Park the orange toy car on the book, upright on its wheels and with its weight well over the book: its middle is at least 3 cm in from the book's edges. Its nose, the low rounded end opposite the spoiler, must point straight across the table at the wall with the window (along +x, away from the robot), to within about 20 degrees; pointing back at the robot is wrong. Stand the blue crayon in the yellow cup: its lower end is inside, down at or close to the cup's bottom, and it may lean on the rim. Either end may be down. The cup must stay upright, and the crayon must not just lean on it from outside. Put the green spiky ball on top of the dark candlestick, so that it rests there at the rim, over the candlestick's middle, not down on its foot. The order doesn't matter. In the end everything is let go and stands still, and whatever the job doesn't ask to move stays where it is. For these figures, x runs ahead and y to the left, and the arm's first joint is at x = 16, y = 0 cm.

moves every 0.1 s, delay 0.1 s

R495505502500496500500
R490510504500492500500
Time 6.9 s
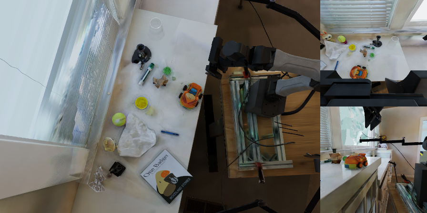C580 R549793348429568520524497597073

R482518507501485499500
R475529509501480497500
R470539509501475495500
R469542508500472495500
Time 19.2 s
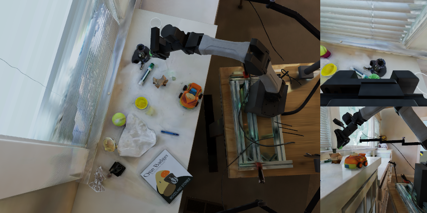C580 R490820372421561507506497600030

R489480516500524510490
R491483513500517509490
R493485509500512507490
R494486507501507507490
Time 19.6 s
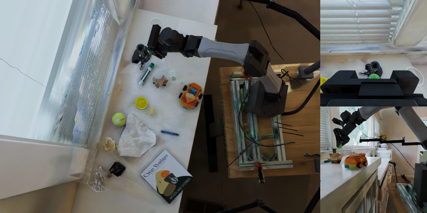C580 R488818375422558523526497597030

R494487505501505506490
R493487503501503506490
R493487502501502506490
R494488501501501505490
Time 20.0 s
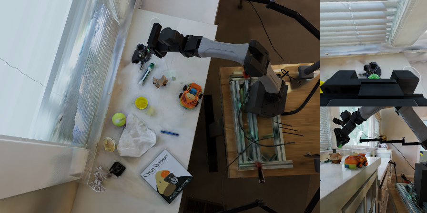C580 R488818376422557526530498595030

R496490501501501504490
R498493500
R499495500
R500497500
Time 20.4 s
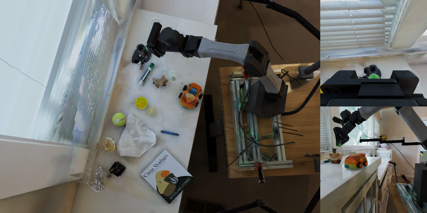C580 R486816376420553527531498595030

R501500500
R501502500
R501502499
R501502499
R501502500
R501502500
R501502499
R501502499
R501502500
R501502500
R501502499
R501502500
R501502500
R501502500
R491502502
R482503505
R482503505
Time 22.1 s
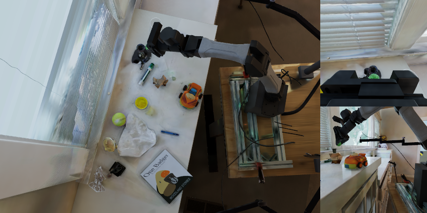C580 R486813376419552528531498595030

R480513506
R484532505498500493490
R484541504497500491490
R488543503497500490490
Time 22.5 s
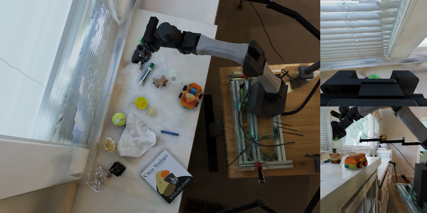C580 R479805379415545529531498595030

R493542502497500490490
R494538501498500492490
R494536501498500493490
R495537501498500493490
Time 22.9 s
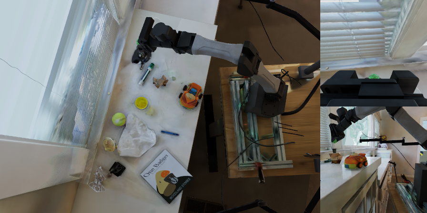C580 R476809379417547528531498595030

R496539501498500493490
R498539501498500493490
R498536501498500493490
R498535501498500494490
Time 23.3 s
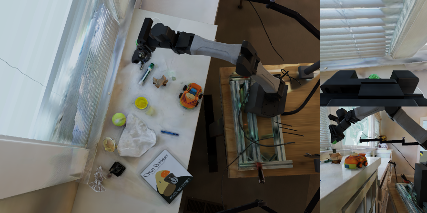C580 R475810379417548528531498595030

R498535501498500494490
R498534500498500494490
R498534501498500494490
R499531501499500494490
R499520500499500496490
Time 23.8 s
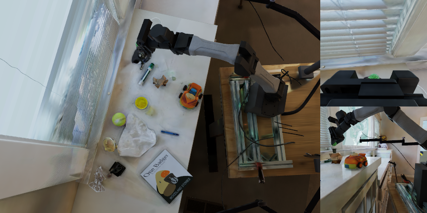C580 R475816380418551528531498595030

R500506500
R500496500
R501498501
R501499501
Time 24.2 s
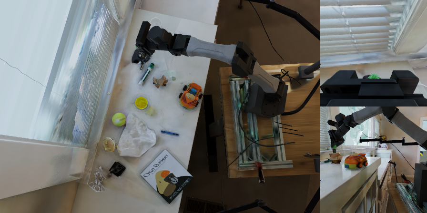C580 R475819379419553527531498595030

hold
hold
hold
R501499501500500500540
R501499501500500500540
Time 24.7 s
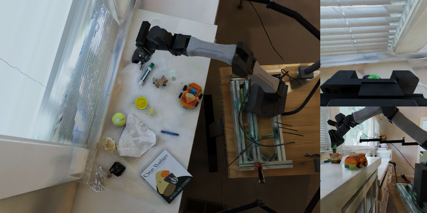C580 R475819379420553527531498595034

R501499501500500500535
R501499501500500500513
hold
hold
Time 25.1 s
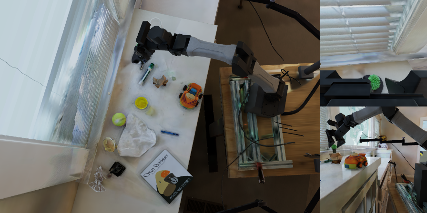C580 R475819379420553527531498595074

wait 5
R511492496
R523485492
R535480486500498500500
R537464484502495504500
R533451484503493509500
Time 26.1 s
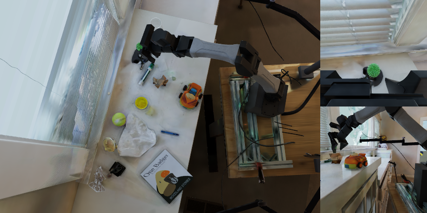C580 R484824376425561525531498595074

R528454481503486512500
R525465476502479512500
R524480474502473511500
R524489474502471510500
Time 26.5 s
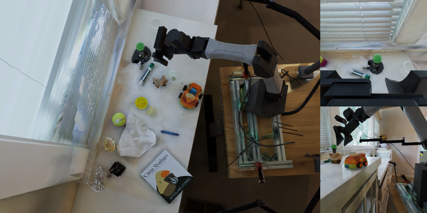C580 R496816369421558517520499598074

R524491474501470509500
R523488472501469510500
R523484470502468512500
R524483469502468512500
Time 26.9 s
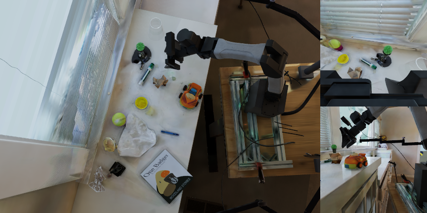C580 R506820363419559495495502600074

R526484469502467512500
R526487469502468511500
R530492469501468510500
R534496467500468508500
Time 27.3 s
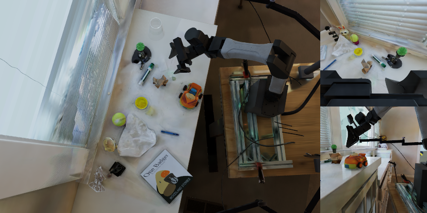C580 R513819355420553472467501595074

R538499466499468506500
R540500465499468505500
R541500465499468505500
R541500466499470504500
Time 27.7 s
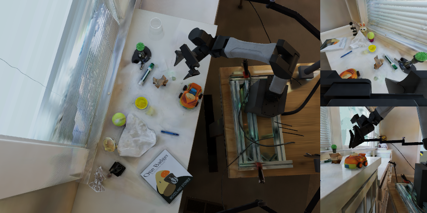C580 R522820348430551450442499581074

R533499474498477504500
R530497477498480504500
R525495481498482505500
R523495483498484505500
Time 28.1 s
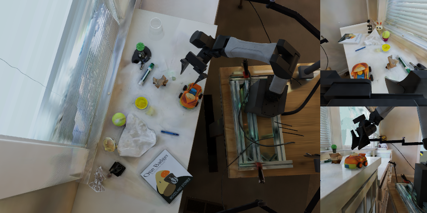C580 R531823341443550435425500566074

R518494486498486505500
R512493490499490505500
R508493493499492505500
R507494493498492504500
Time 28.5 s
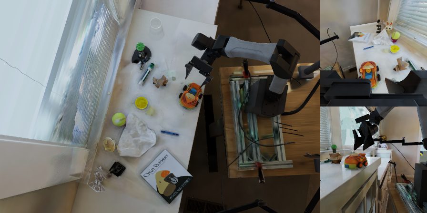C580 R536823337451549428418499557074

R506494493498492504500
R506495493498492504500
R507498493498493503500
R506500493497494502500
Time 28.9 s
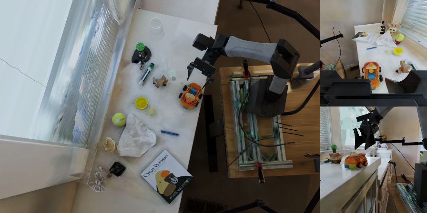C580 R538822335455549426414497551074

R503499495497496502500
R499498497497497502500
R498497498498498503500
R497497498498499503500
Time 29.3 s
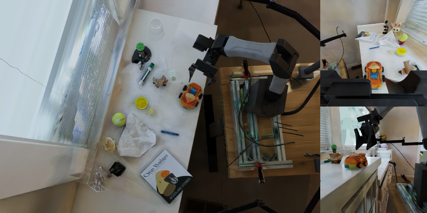C580 R540823334458549424412498548074

R497497498497499503500
R497498499498500502500
R498499500
hold
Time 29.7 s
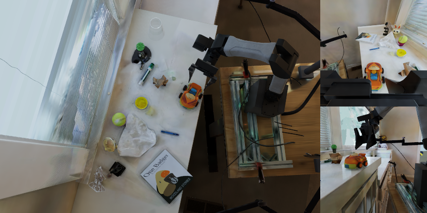C580 R540822334457547423412497547074

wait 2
R499501501
hold
R499501501
R499501501
hold
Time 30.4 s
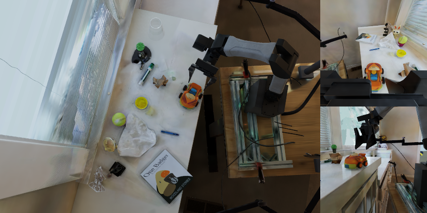C580 R539822334457546422412497547074

hold
hold
hold
hold
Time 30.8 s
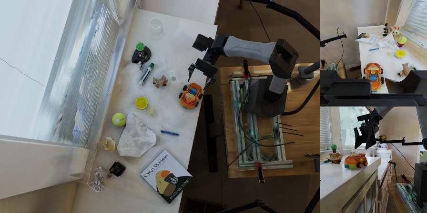C580 R539822334457546423412496547074

R502501500
R502501500
R502501500
R502501500
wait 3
R498507494
R495514488
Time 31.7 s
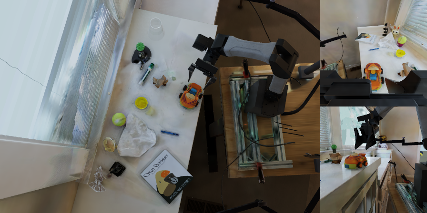C580 R539822334457546423412497547074

R493518487
R490517488
R489510491501499503500
R489511494501499503500
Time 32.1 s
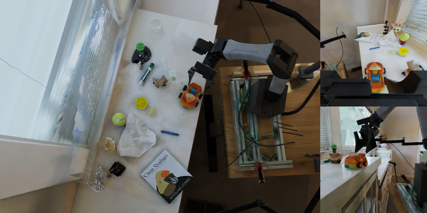C580 R539827331457546422413499549074

R491512496
R493513495
R495510494
R495509493
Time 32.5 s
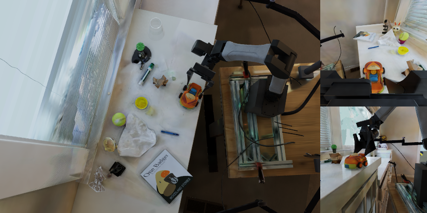C580 R538830331455546423413498549074

R494509493
R495511493
R495512493
R496509493
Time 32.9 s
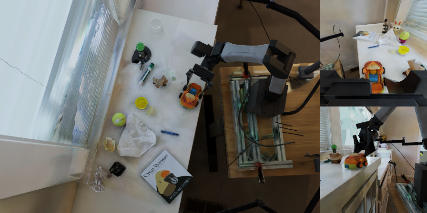C580 R538832331455545423413498549074

R496506494
R496504494
R496503495
R497503494
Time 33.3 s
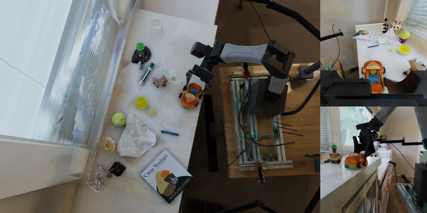C580 R537833331455545423413497549074

R498503494
R498503495
R499502498
hold
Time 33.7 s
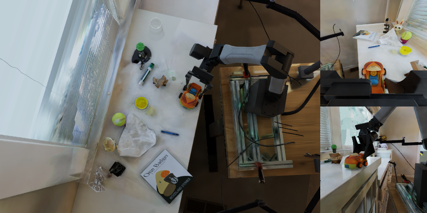C580 R537834329456545422412497548074

hold
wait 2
R500500501501500500492
R500500501501500499492
R500500501501500500483
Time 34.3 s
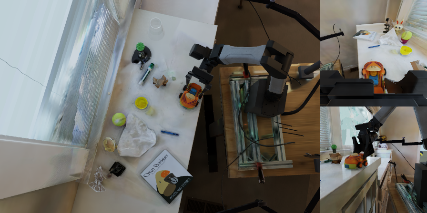C580 R537834329456545422412497548066

R500500500501500499483
R500500500500500500483
R500500500500500500483
R500500500500500500483
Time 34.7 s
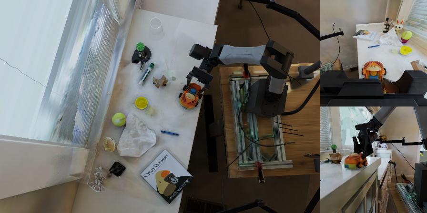C580 R537834329456546423412497548056

R500500500500500500492
R500500500500500500492
R500500500500500500492
hold
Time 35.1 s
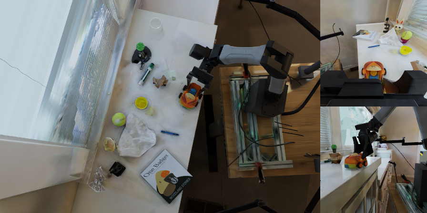C580 R537834329456546423412497548056

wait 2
R500486500
R500473500
R497458486500506500490
R493444472499511501490
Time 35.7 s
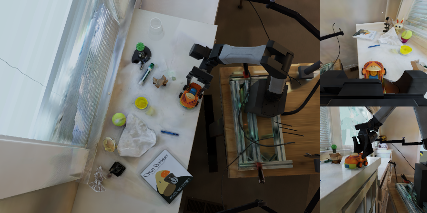C580 R537834329457547423413499548056

R488448459499515504490
R483459455498517506490
R480475461497520505490
R477484466496522504490
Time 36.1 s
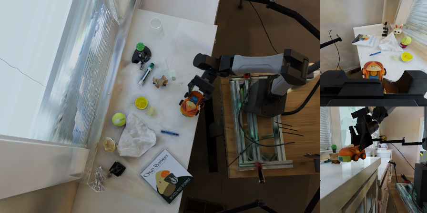C580 R537824315451549428417499556056

R474481467497524505490
R472474468497523508490
R472470466497524511490
R472469466497524511490
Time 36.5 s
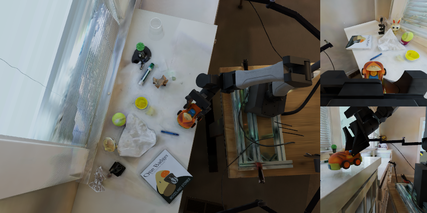C580 R534827302442553438428502570056

R475471468497524510490
R475472468496524510490
R474474468496525509490
R473476469496524508490
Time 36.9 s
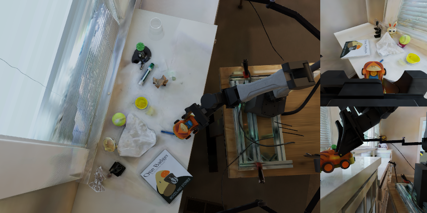C580 R530825289430552451442499581056

R471477467496524507490
R470475466495524508490
R470473466495524509490
R472473465495524509490
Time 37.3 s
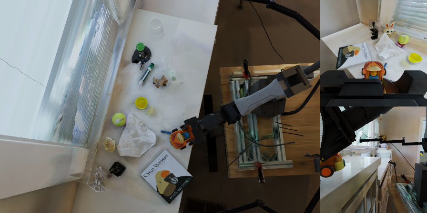C580 R527826276423553465457497590056

R473475464495524508490
R476478466495523506490
R479482467495523504490
R483486468497523502490
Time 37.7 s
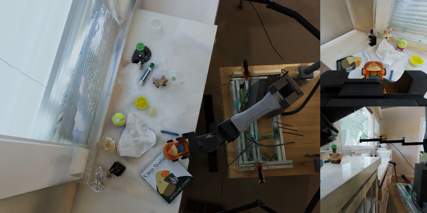C580 R520823262414547479475496597056

R485489470497523501490
R487491469498523501490
R488492469498523500490
R489493472499522500490
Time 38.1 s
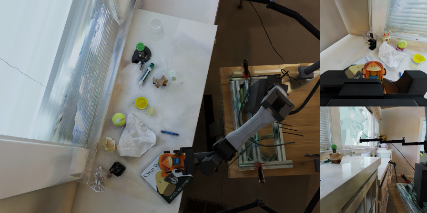C580 R515822248411546495493498600056

R490496473500521500490
R493500478500520499490
R495502483501518499490
R500503493502514498490
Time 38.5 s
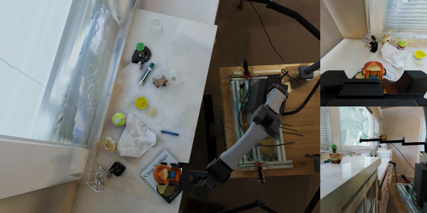C580 R510821234411544510511500599056

R503508503503510498490
R503510508502507498490
R501509508501505499490
R499508504500504500490
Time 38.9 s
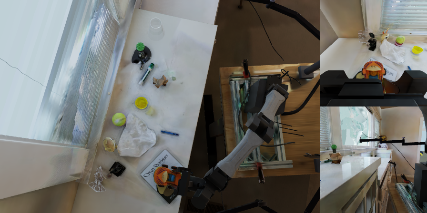C580 R511825232413546518519498598056

R499506502
R499506502
R499506502
R499506502
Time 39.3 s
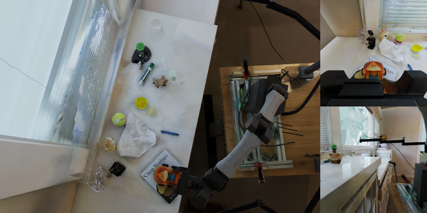C580 R511828232414546520521497598056

R499508502
R498506501
R497502499
R496500499498501502490
